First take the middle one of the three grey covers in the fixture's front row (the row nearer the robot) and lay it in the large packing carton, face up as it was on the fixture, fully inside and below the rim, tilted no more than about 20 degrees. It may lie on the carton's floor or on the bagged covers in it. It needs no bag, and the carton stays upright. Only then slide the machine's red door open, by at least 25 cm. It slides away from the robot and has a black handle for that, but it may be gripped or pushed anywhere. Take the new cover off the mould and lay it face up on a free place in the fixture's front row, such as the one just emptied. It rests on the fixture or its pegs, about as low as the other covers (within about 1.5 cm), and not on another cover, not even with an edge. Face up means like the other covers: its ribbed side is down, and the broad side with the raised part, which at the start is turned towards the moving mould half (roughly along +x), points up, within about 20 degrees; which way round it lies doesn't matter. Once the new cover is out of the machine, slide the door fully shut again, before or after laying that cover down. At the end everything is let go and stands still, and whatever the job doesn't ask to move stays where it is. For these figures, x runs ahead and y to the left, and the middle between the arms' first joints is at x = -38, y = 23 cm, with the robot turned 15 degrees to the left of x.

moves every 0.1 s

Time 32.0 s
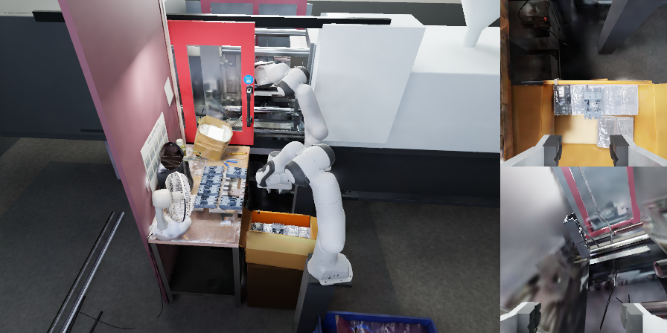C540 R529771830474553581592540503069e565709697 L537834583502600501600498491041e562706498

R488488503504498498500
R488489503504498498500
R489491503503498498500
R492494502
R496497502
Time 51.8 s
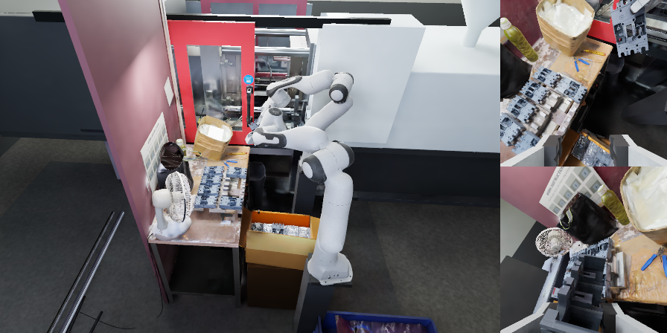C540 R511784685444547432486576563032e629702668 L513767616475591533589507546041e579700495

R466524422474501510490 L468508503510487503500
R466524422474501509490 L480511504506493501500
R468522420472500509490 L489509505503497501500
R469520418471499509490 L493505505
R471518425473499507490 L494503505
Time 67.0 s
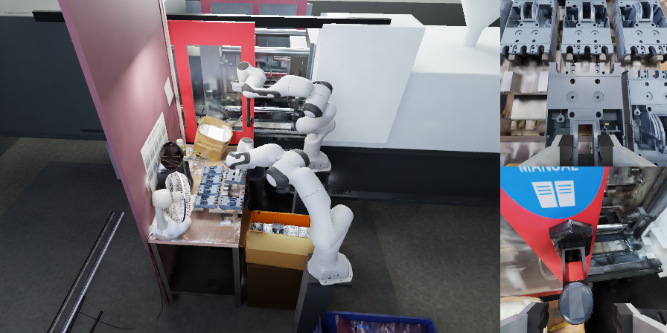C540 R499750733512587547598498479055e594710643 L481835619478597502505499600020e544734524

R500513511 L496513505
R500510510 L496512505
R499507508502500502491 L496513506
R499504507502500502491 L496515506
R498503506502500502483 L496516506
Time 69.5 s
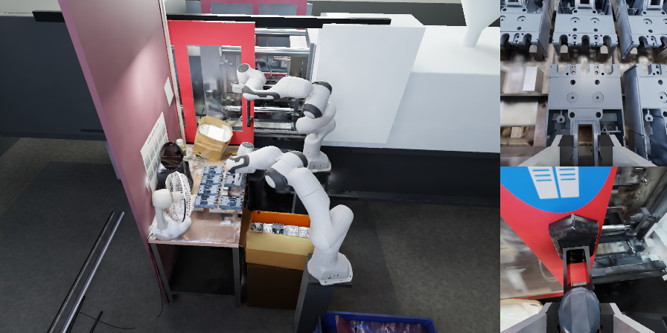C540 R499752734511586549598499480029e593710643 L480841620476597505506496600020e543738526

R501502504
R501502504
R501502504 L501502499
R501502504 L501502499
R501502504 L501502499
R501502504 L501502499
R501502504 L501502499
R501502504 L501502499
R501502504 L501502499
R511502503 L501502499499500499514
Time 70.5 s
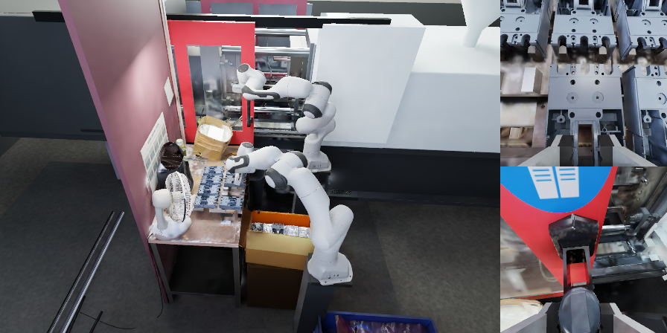C540 R499752734511586549598499480029e593710643 L480841621476597505506496600020e543738526

R521502503 L501502499499500499511
R536502502500503501490 L501501499499500499519
R551502500500504500490 L501502496499500499509
R555502500500505499490 L501502495499500499507
R564502499500506498490 L501502494
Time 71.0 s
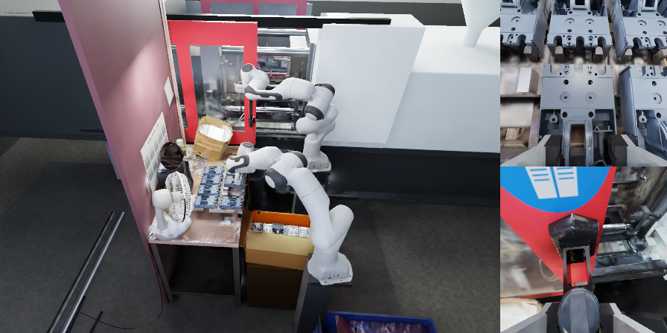C540 R504753734509587549598501481028e597712639 L480841622475597506506495600039e543739527

R570502499501507498490 L501502494
R575502499500507498490 L501502494
R565502499500508499490 L501502494
R567502499500508499490 L501497494
R569502499499509499490 L501492494
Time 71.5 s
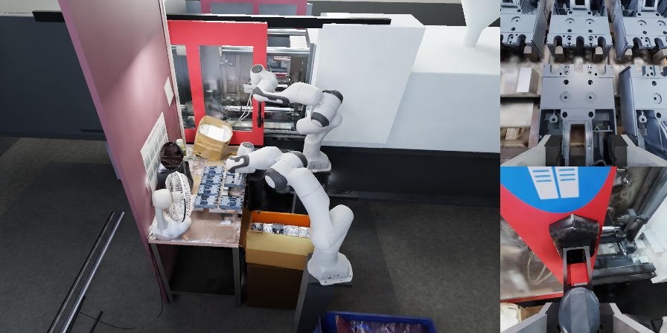C540 R519753733510586550598500481028e606718631 L480841622475597506506495600039e543739527

R572502499499510500490 L502487494
R563501499499510500490 L502486494
R566501499499511500490 L503479494
R569501499499511500490 L504471494
R573501499498511500490 L505463494
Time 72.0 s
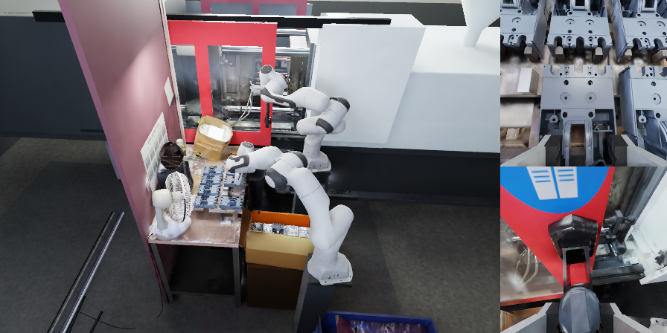C540 R532753732511586550598500480029e613724625 L480841622475597506506495600039e543739527

R564501499498511500490 L506463494
R568501499498511500490 L510456494
R570501499499511500490 L514451493
R573501499499511500490 L518447492499500497500
R564501500499511499490 L517453490498500497500
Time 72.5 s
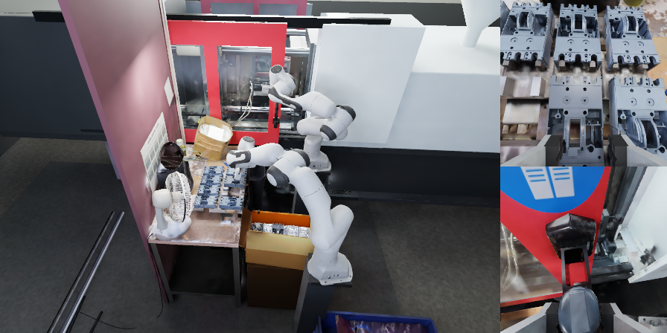C540 R549753731511587549597500477029e621734619 L480831623474596506505495600039e546734525

R567501500500512499490 L520452488498501497500
R569501500500512499490 L523452487498501497500
R572501500500511499490 L525449487499502497500
R564501500500511499490 L523456487499502498500
R567501500500511499490 L519465487498502498500
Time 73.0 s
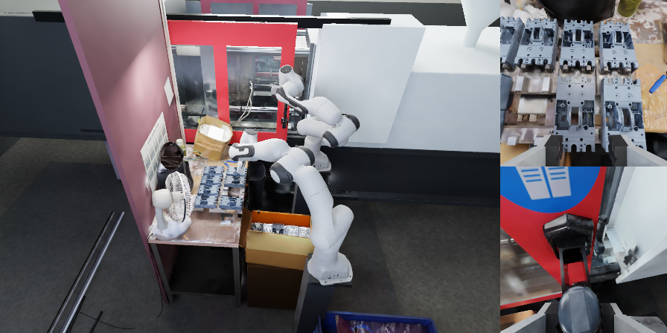C540 R564753730513587548596500473030e626744614 L484820623474596506504495600039e549728522

R568501500500511499490 L515476486498502497500
R571501500500511499490 L513483487498502497500
R562501501500511499490 L512485488498502497500
R565501501501511499490e513531493 L511485489499502497500
R566501501501511499490e512531494 L509484490
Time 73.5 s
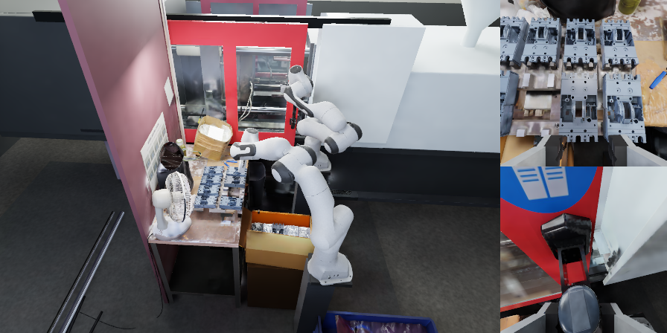C540 R578753729514587547596500471030e630753611 L486818622476597505505496600039e550726521

R566501501501511500490 L506485492
R558501501501511500490 L503490494
R553501502501511500490 L501496497
R547501502501511500490e507518499
R543501502501511500490e507514500 L499504502
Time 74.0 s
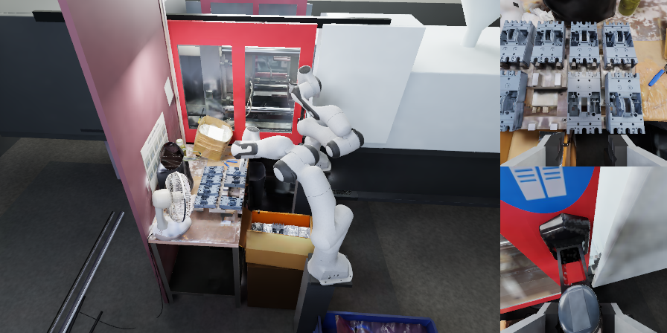C540 R593753728516587547595500469031e634762610 L488813619477597504506497600039e552722518

R539501503501510500490 L499504503
R534501503501510500490 L498503504
R531501503501509500490 L498502504
R529501504500509500490e510504503 L498502505
R528501504500509500490e511503504 L498502505
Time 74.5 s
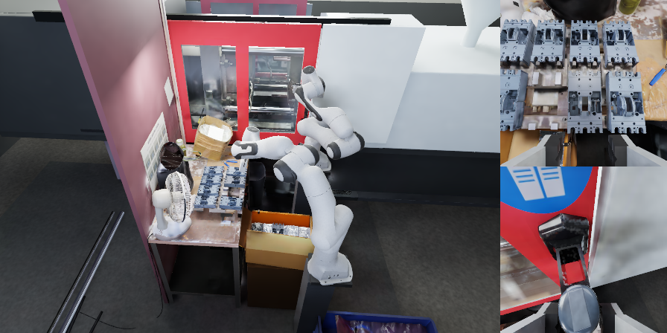C540 R598753727516587547595500468031e636766610 L488814619477597504506497600039e552722518

R529501504500509500490 L498502505
R529501504501510500490 L497501505
R528501504501510499490 L497500504
R528501504501510499490e510503504 L498500504
R528501504501510499490e509503504 L499500503
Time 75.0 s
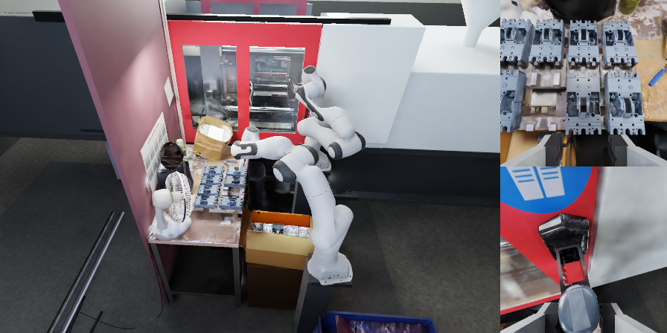C540 R599753727516587547595500468031e638766611 L487814619477597505506497600039e552723519

R528501504501510499490
R528501504500510500490
R528501504500510500490
R528501504500510499490
R528501504500510499490
R528501504500510499490
R528501504500510499490
R528501504500510499490
R528501504500510499490
R528501504500510499490
R528501504500510499490
R528501504500510499490
R528501504500510499490
R500500500500500500490 L500500500
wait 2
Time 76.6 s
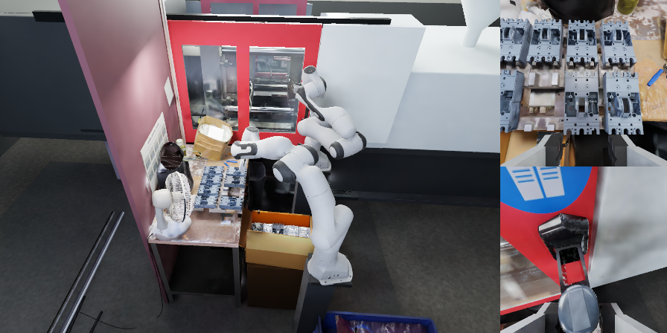C540 R599753727516587547595500468031e640766612 L487814620477597505506496600039e552723519

hold
hold
Re497500499
Re495500498
hold
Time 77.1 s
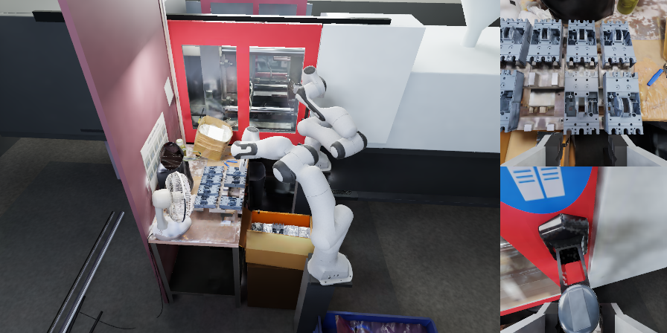C540 R599753727516586548595500467031e641766612 L488814620477597505506496600039e552723519

hold
R501500503499505500515
R503500505499509500515
R503500505499509500531
R501501504499506499517
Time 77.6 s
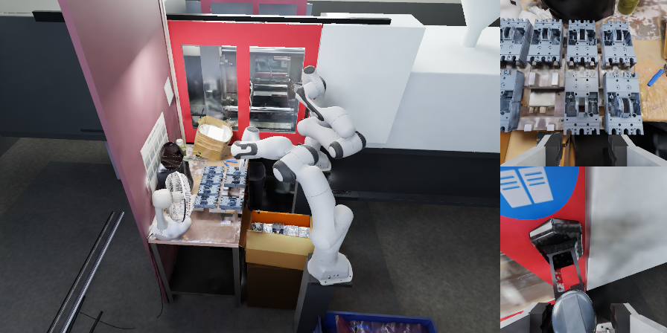C540 R600753728519586547592501461057e638766611 L487814620477597505506496600039e552723519

R499501502499503499511
R497500501e499492501
R496501500e502492502
R496501500
R494491495
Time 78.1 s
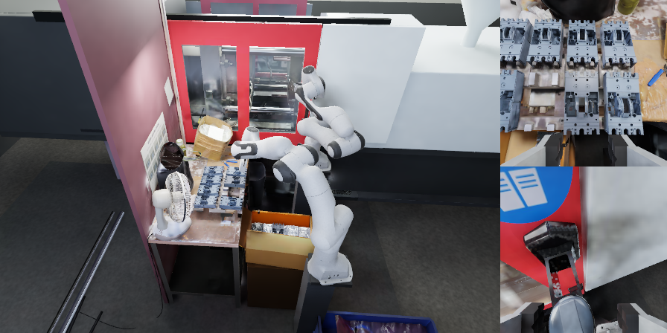C540 R601753728520586547591501459063e636765611 L487814620477597505506496600039e552723519

R492482490
R490468483
R489459477
R489453473e505476508
R488450471497500500500e504472509
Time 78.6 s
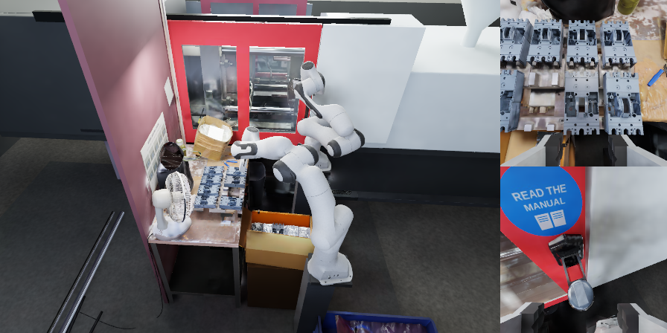C540 R598742723520585548591502459063e636761611 L487814620477597505506496600039e552723519

R491463478496499500500
R494477486496499500500
R497490492496500499500
R499497495496500499500
R500499495497500500500
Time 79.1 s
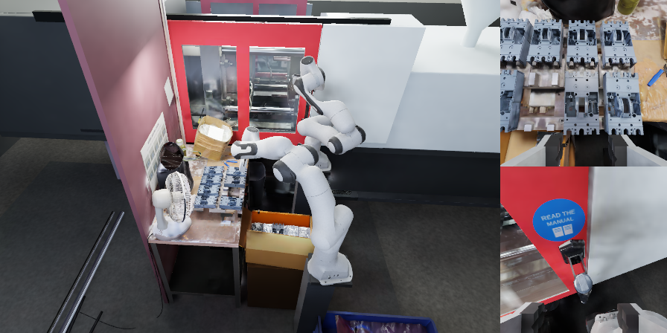C540 R596735720520586548592501460063e636757612 L487814620477597505506496600039e552723519

R500499494
R500498495
R500498496
R500499498
hold
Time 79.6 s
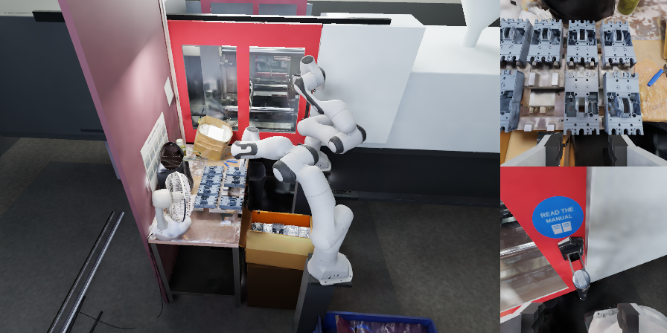C540 R596734719520586546592500460063e637756613 L487814620477597505506496600039e552723519

hold
hold
hold
hold
hold
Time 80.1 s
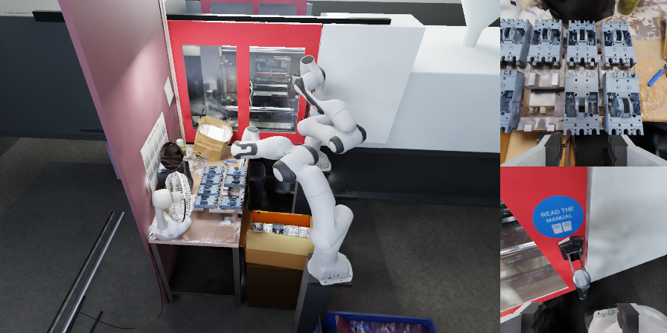C540 R595734719520587546592500460063e637756613 L487814620477597505506496600039e552723519

hold
hold
hold
hold
hold
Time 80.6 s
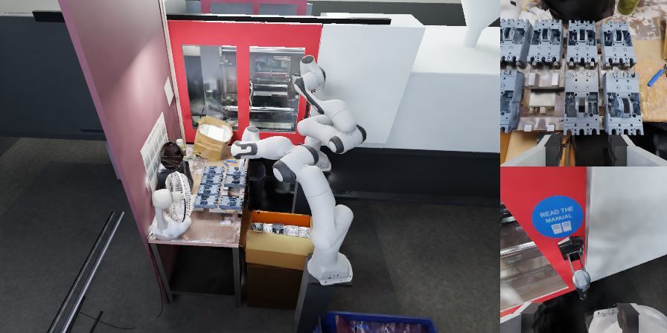C540 R596734719520587546592500460063e637756613 L487814620477597505506496600039e552723519

hold
hold
hold
hold
hold
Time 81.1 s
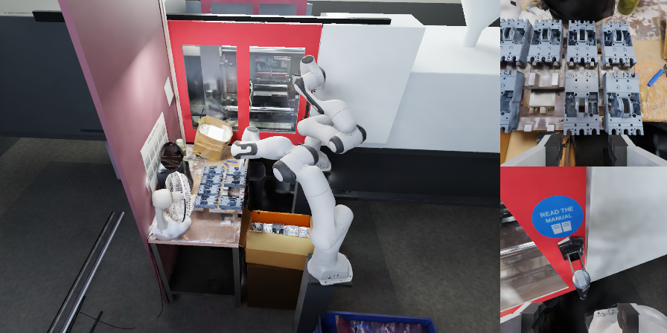C540 R596734719520587546592500460063e637756613 L487814620477597505506496600039e552723519

done
